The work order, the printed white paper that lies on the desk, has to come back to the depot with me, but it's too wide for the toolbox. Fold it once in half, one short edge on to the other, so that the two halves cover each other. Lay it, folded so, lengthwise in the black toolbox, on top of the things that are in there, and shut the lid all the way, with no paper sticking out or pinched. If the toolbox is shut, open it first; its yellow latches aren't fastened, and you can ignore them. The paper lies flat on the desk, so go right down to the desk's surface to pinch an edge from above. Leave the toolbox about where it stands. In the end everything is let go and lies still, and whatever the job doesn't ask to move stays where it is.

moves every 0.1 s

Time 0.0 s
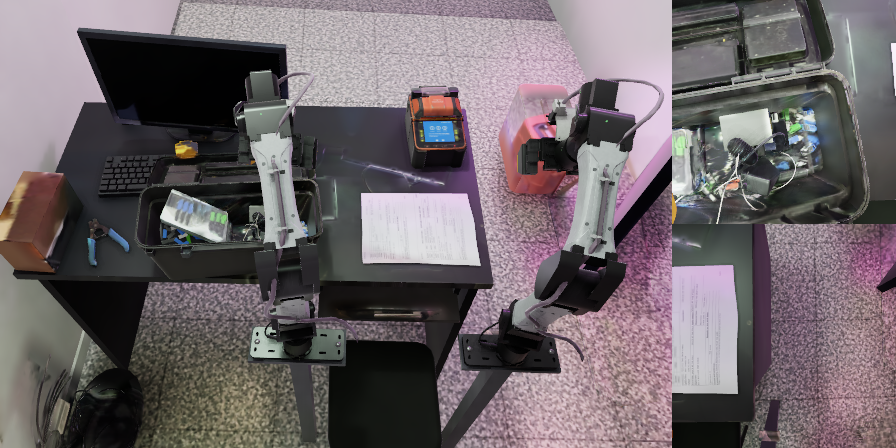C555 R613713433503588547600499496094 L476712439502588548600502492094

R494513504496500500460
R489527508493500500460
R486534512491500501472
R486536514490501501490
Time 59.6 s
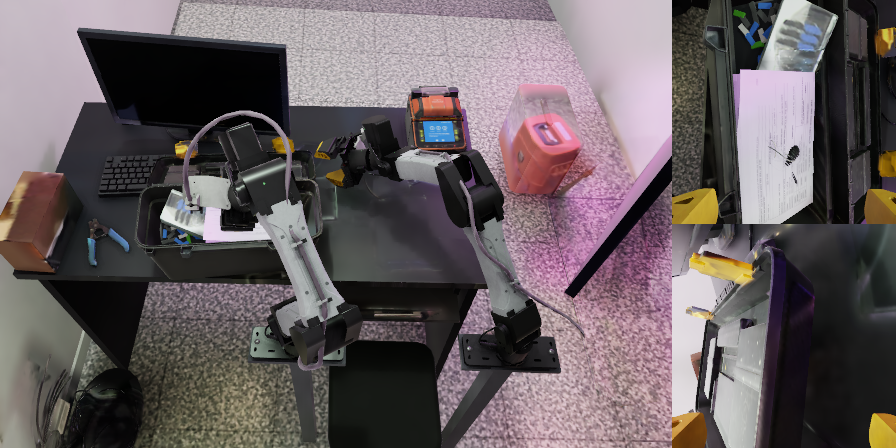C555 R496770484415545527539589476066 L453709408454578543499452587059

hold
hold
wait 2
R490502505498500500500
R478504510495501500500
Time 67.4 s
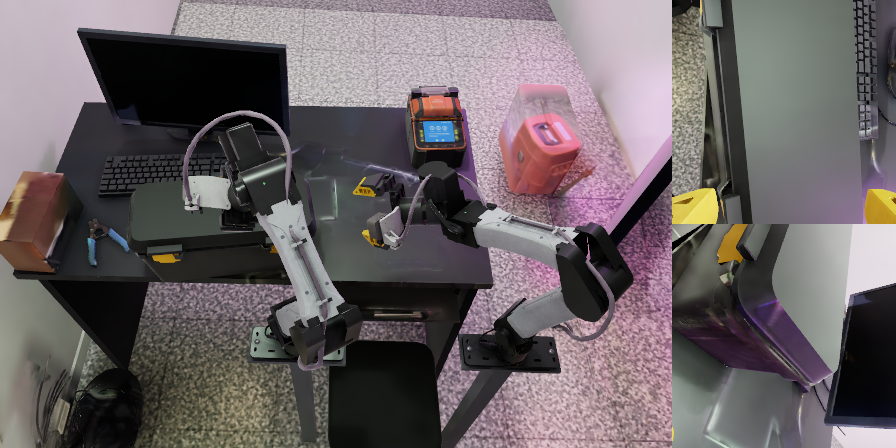C555 R517737423410536523477414547094 L453709408454578543498451587059

R504501497
R502501498
hold
hold
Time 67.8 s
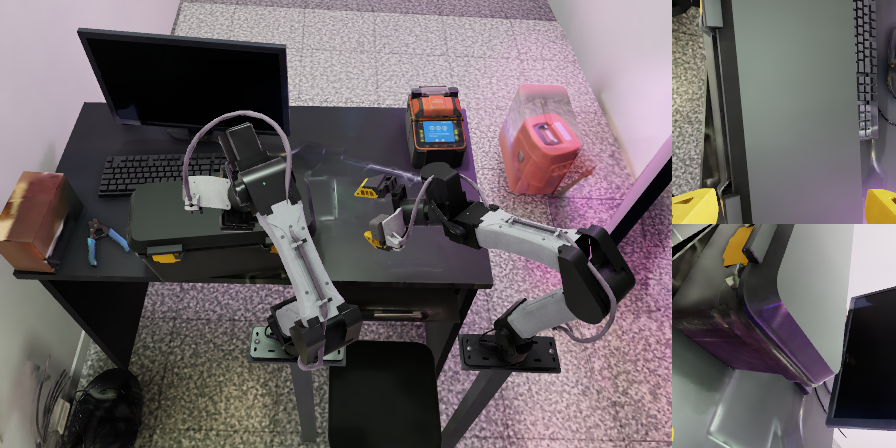C555 R517737422409536522477414546094 L453709408454578543498451587059

hold
hold
L487505504498507502460
L475510508496514504460
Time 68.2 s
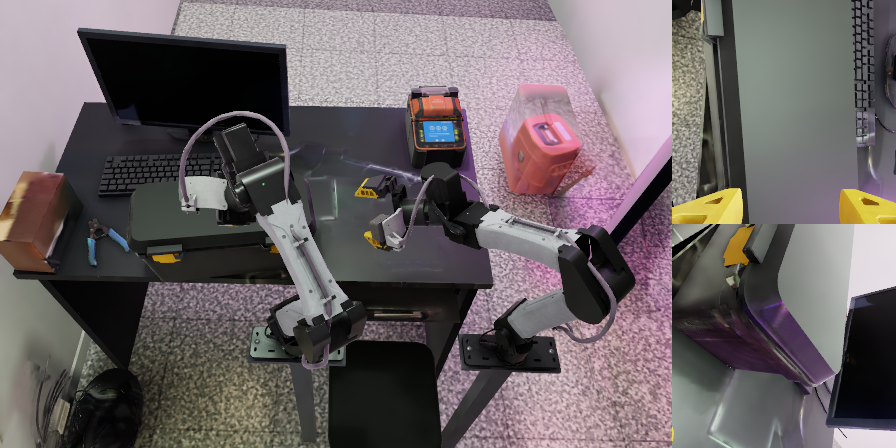C555 R517737422409536522477414546094 L449708408452576543498450587029

L469517513493524505462
L472526516489531504479
L473527519489535504500
L475525520490536505500
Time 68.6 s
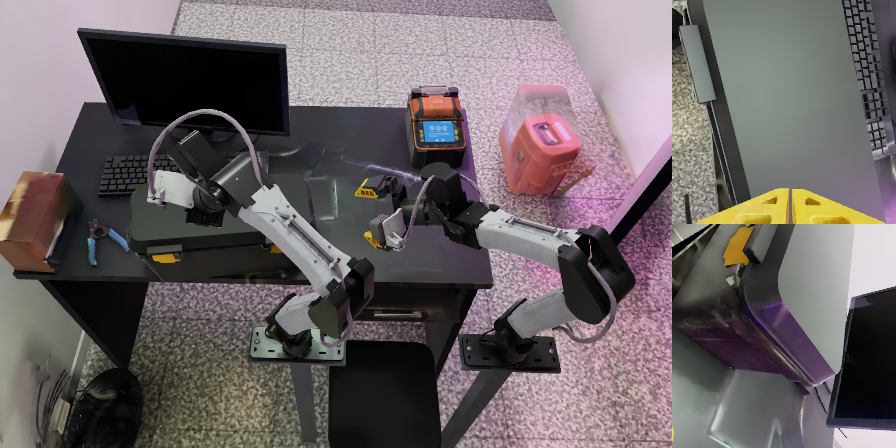C555 R517737422409536522477415546094 L436712411455578545516458589000

L475523520492536506500
L474523519492535506500
L473522518493534506500
L473520517494534507500
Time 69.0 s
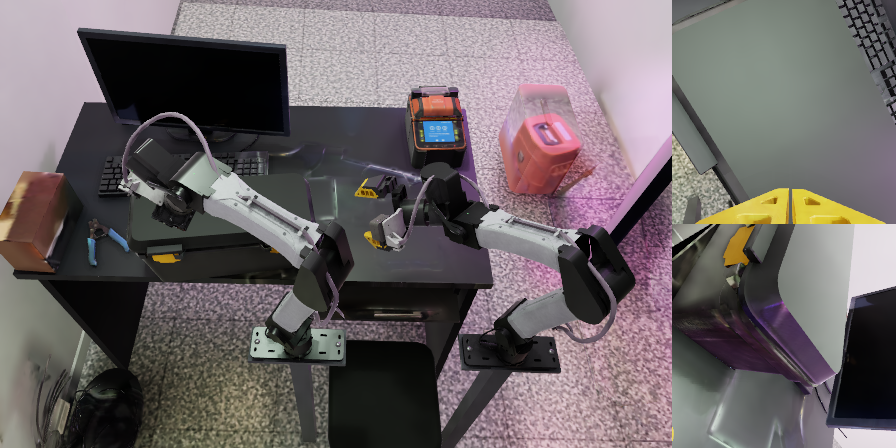C555 R517737422409536522477415546094 L424721415467582548542467585000

L471516518495533508500
L470508518497533511500
L468505519497532511500
L467506518497532511500
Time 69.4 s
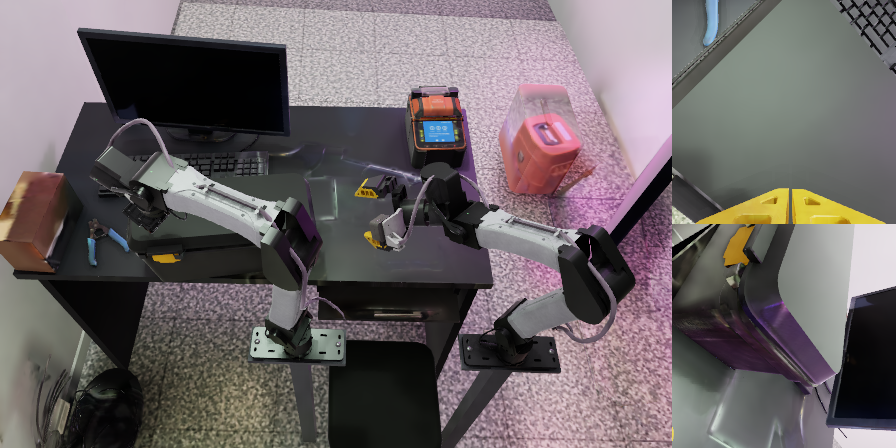C555 R517737422409536522477415546094 L412727419477584550565475572000

L467507518497531511500
L468508516497531510500
L469508516497531510500
L467509516497530510500
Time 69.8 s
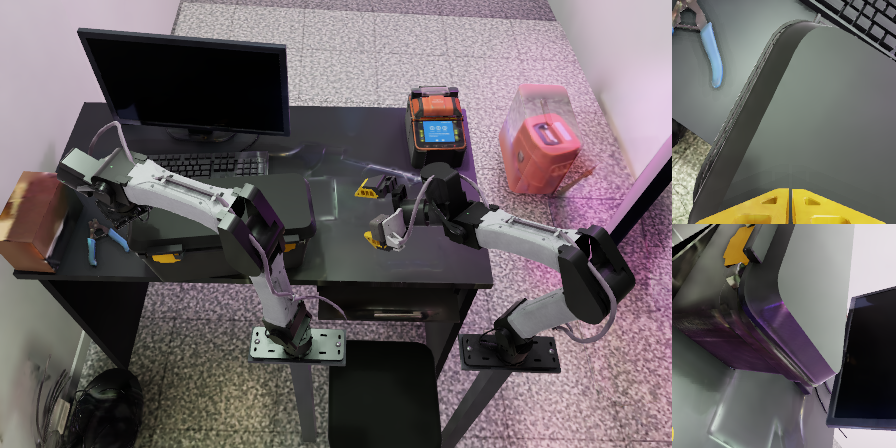C555 R517737422409536522477415546094 L400732423485585550583484553000

L467509516497530510500
L466510516497530510500
L467512516498530510500
L469514515498530510500
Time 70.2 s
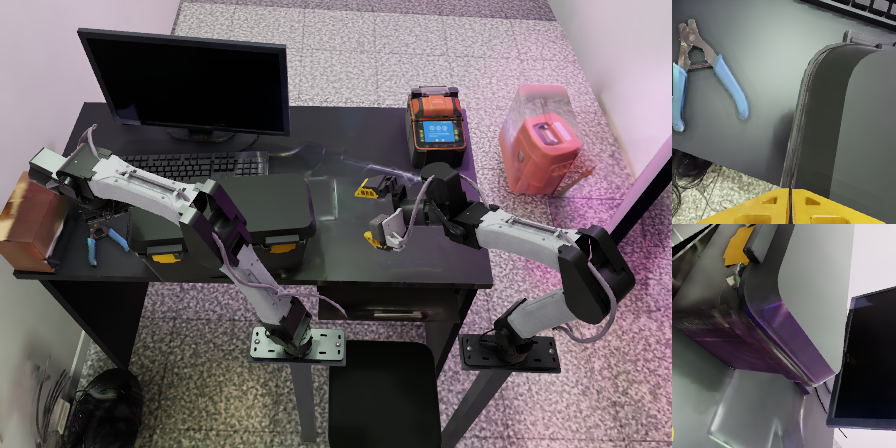C555 R517737422409536522477415546094 L389736427492588548594491533000

L477521512499523508500
L483528511501517506500
L492534508502510504500
L500542506502507500500
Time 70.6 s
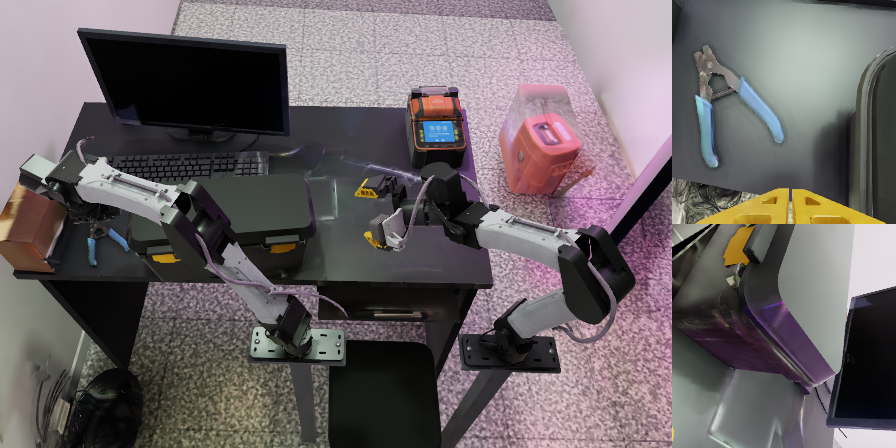C555 R517737422409536522477415546094 L380746430492588547599500515000

L508535502501505496500
L516518505502504497500
L519509510503503499500
L524504511503502499500
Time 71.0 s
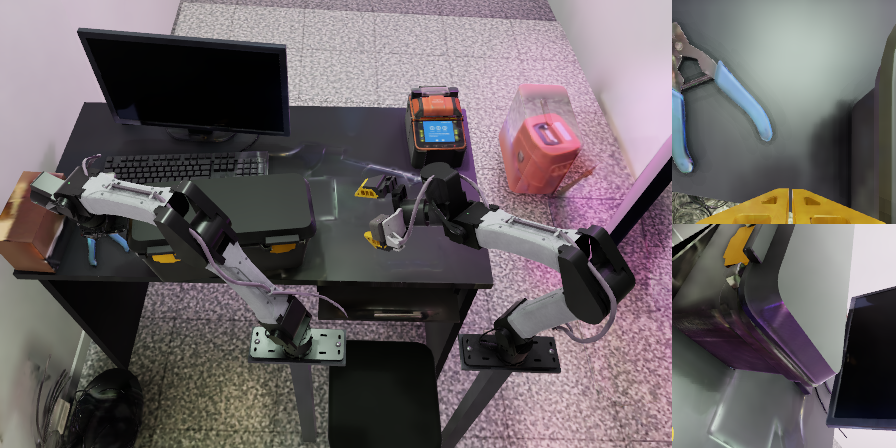C555 R517737422409536522477415546094 L381756429495589546599498514000

L524494512503502500500
L524489514503502500500
L527491516503502498500
L531493518504502497500
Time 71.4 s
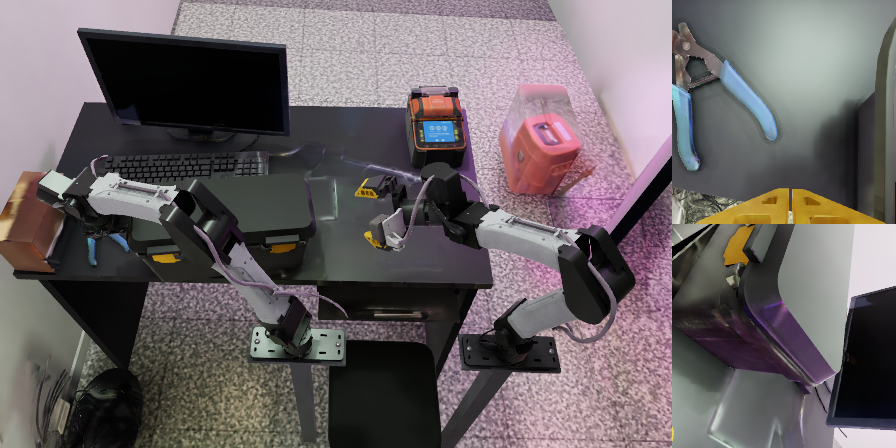C555 R517737422410536522477415546094 L382756429491589545599503515000

L533493520505503496500
L534493521505503494500
L532494520505504493500
L518489517506504493500
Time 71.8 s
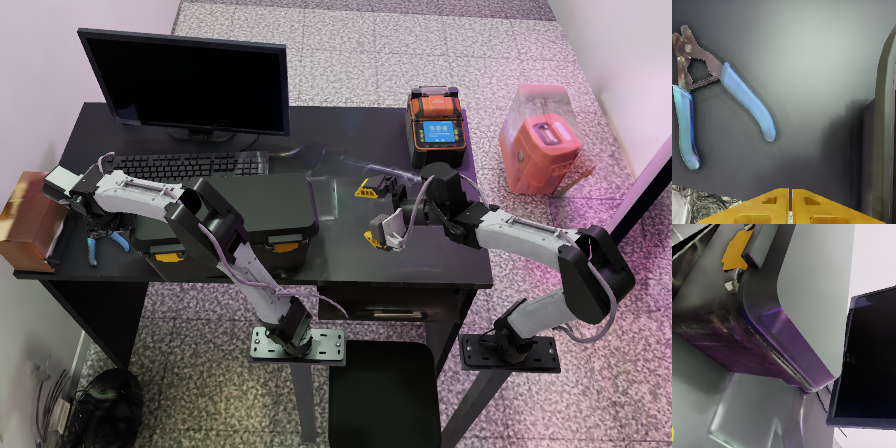C555 R517737422410536522477415546094 L383755430488589544599506516000

L507484514506504493500
L506467507506504494500
L505457499506504496500
L504447490506503500540
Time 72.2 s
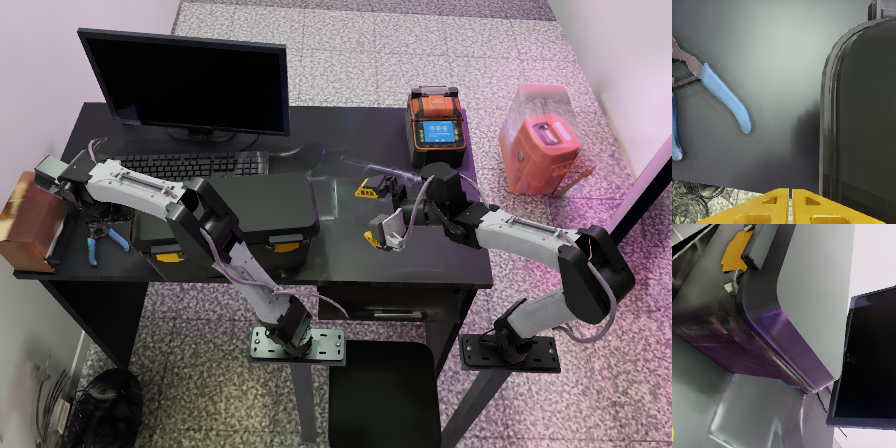C555 R517737422410536522477415546094 L387744429496590544599497515008

L502443485506503502540
L500463491505503502540
L498483501505504503540
L500500506504504500540
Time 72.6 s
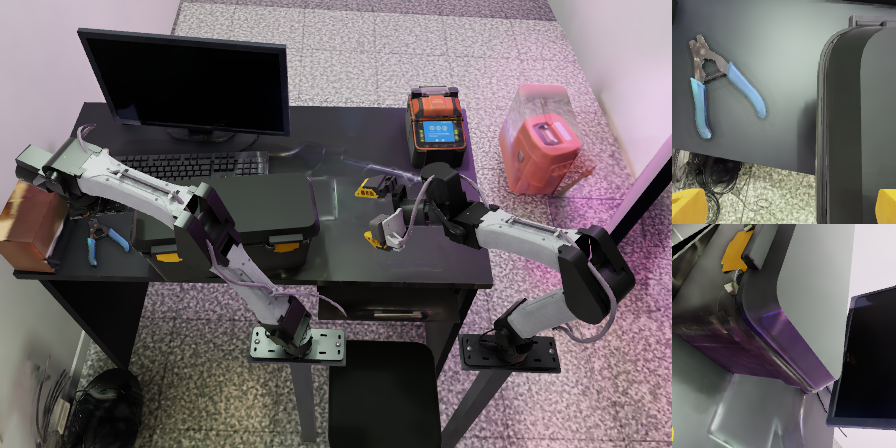C555 R517737422410536522477415546094 L387732425493588546599500515075

L502503507503504498525
L503503507503504498510
L502502507503503499500
L502499505503503499500
